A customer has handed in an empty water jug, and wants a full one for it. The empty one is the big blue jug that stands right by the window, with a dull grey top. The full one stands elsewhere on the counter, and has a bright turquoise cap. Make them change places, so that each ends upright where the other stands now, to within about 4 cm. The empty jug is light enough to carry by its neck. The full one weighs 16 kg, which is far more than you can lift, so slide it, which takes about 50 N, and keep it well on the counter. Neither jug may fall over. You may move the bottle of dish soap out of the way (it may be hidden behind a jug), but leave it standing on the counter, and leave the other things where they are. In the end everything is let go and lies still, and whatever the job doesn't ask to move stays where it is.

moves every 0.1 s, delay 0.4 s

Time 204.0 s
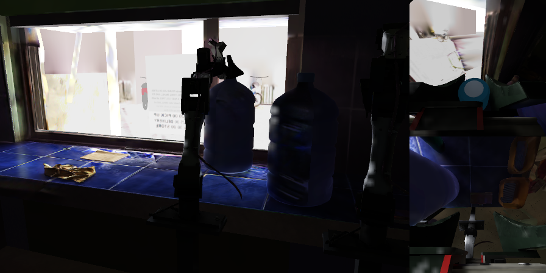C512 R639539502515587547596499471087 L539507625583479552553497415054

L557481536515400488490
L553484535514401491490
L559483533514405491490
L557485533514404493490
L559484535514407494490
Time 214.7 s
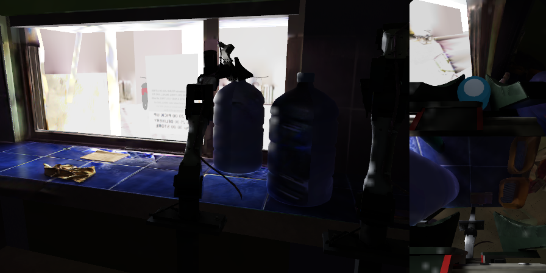C512 R639539502515587547596499471087 L549510621592480533534498406054

L498501498
L498501498
L498501499
L498501499
L498501499
L498501499
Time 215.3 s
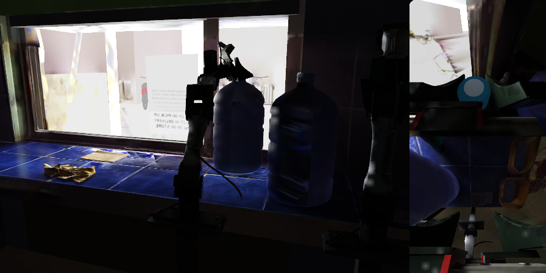C512 R639539502515587547596499471087 L549510621592480533533498406054

L498501499
L498501499
L498501499
L498501499
L498501499
L498501499
L498501499
L499501499
L495498499500497498514
L490495499500493496512
L489492500500489493510
L494483500502485490500
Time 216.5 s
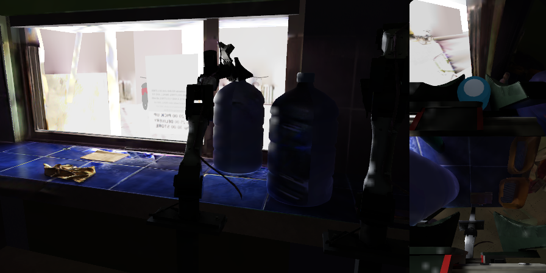C512 R639539502515587547596499471087 L549510621592479533533498406054

L498478502503481488500
L499477504504480487500
L500476505504481488500
L501477505504482489500
L502479505503485491500
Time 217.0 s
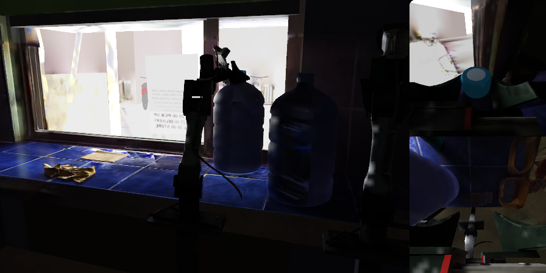C512 R639539502515587547596499471087 L544513620589476539540499408065

L503480504503488492500
L503481504502491494500
L503482503502492494500
L504481504502492494500
L505481505502492494500
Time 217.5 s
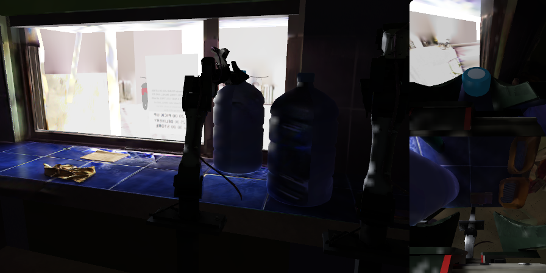C512 R639539502515587547596499471087 L543511621581468549552498414065

L506481505502493495500
L506481505501494496500
L507480506502494496500
L508479506503495496500
L506481505503495497500
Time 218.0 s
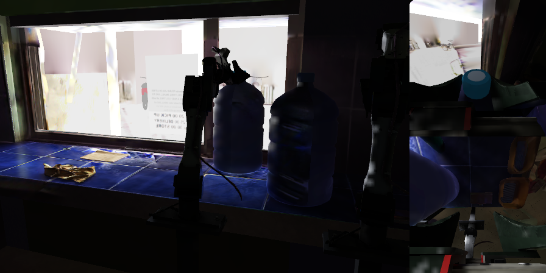C512 R639539502515587547596499471087 L544510621579466551554498416065

L504486506503495497500
L502491507502496497500
L502491507502496497500
L503491506502496497500
L503491506502496497500
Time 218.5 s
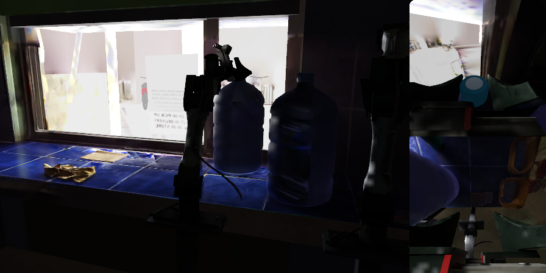C512 R639539502515587547596499471087 L545507621578465552555497417065

L502493505501497498500
L501496504
L499498503
hold
hold
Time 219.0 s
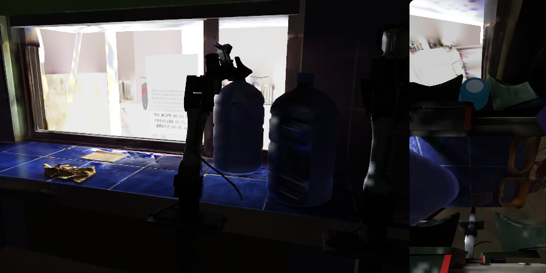C512 R639539502515587547596499471087 L546505622576464554557498418065

hold
hold
L506501497501500499495
L512501495502500498495
L517499495502500497460
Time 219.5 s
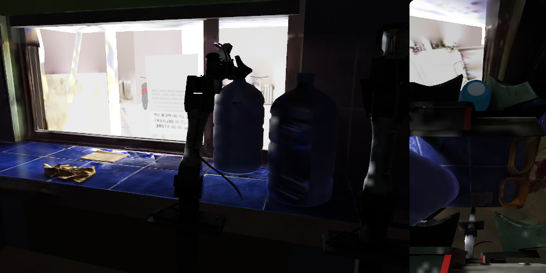C512 R639539502515587547596499471087 L546504623575463555558497419065

L520499495501500496460
L522498495501498496460
L526498494501498495460
L531496493502498494460
L535495492502498494490
L537495495501498495490
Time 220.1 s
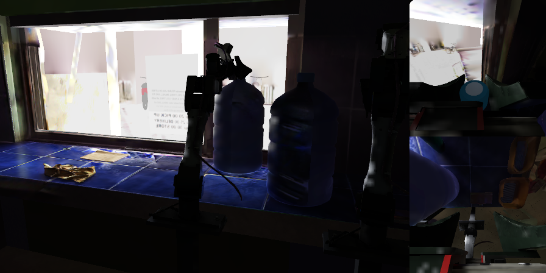C512 R639539502515587547596499471087 L546504622576462553557499418054

L540494497501498495490
L543493500501498495490
L545492502501498495490
L546492503501498495490
L546493504501498494490
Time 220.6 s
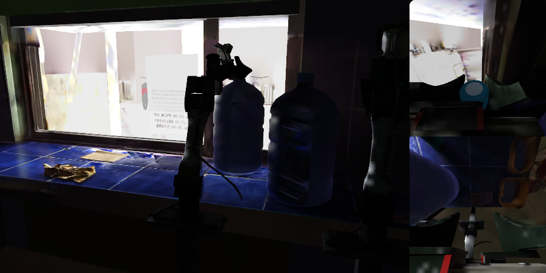C512 R639539502515587547596499471087 L546504622576461553557499418054

L546494505502496494490
L546494507502495493490
L544494508503488493490
L543493508504481493490
L542494509504474494490
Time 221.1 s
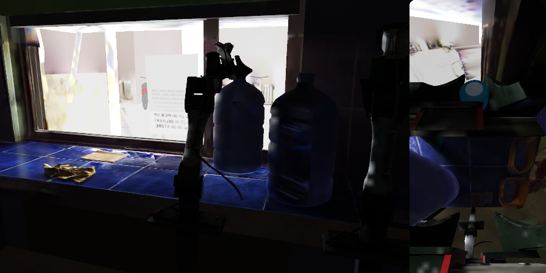C512 R639539502515587547596499471087 L547504623578465551555500416054

L541494511504468494490
L543495509504466494490
L545497506504466494490
L545499503504467495490
L541502499504468495490
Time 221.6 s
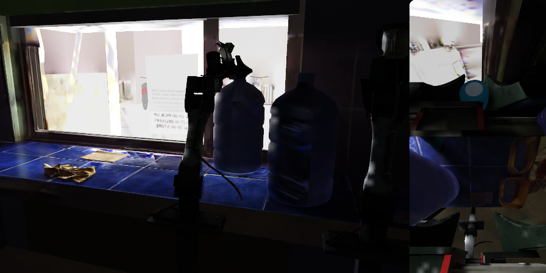C512 R639539502515587547596499471087 L547505623577466555558501419054

L549502496505467495490
L549500500508455494490
L545504499507454495490
L553506491507455496490
L548510492506452497490
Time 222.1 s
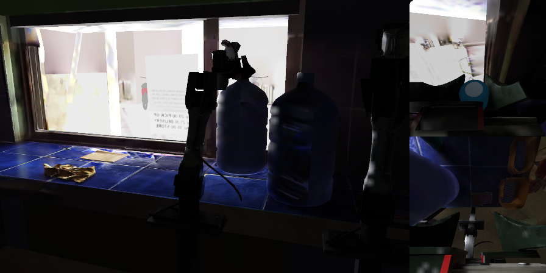C512 R639539502515587547596499471087 L550505622570468564567500426054

L560512484505457499490
L560508489509451498490
L557508488508452497490
L552505487510450496490
L533508489507450496490
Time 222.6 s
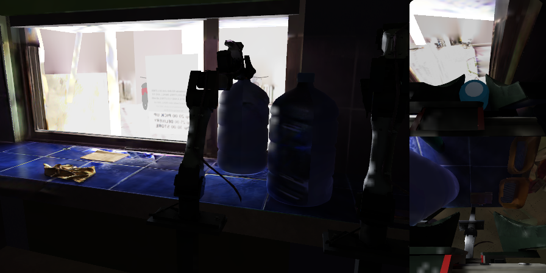C512 R639539502515587547596499471087 L550505623561467572577500436054

L538505484511448494490
L534504478510451494490
L534503474510454495490
L523507476507457496490
L532504471510454494490
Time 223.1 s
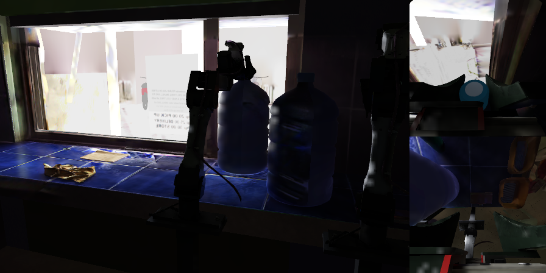C512 R639539502515587547596499471087 L550505622560466572577501436054

L533501469507459495490
L518506477503460497490
L522508477497481501490
L532506472498486501490
L523507478497486502490
